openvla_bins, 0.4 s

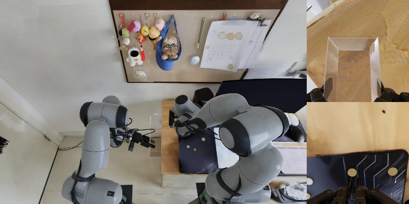R 221 185 1216, 20 57 80, 9 -82 56, 10. L 10 309 1281, 92 38 6, 0 -16 99, 81. Camera 1159, -3 -56 -83

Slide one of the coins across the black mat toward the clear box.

128 128 128 128 128 128 28 128 128 128 128 128 128 119
